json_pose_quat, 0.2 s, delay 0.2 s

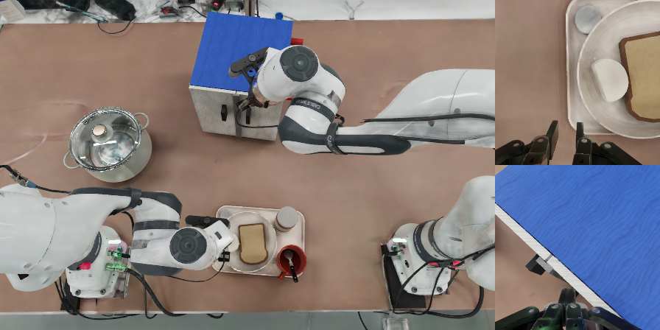R 389 12 278, 34 24 -91, 55 -84 -2, 1. L -38 140 89, 0 0 -100, -8 -100 0, 21. Camera -89 23 1036, 35 0 -94, -1 -100 0
{"right": {"position": [0.389, 0.012, 0.278], "rotation": [0.069, -0.937, -0.278, -0.201], "gripper": 0.001}, "left": {"position": [-0.038, 0.140, 0.089], "rotation": [0.000, 0.999, -0.041, -0.001], "gripper": 0.021}}

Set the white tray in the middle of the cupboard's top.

{"right": {"position": [0.353, 0.024, 0.270], "rotation": [0.057, -0.937, -0.276, -0.207], "gripper": 0.000}, "left": {"position": [-0.038, 0.140, 0.091], "rotation": [0.000, 0.999, -0.041, 0.000], "gripper": 0.020}}
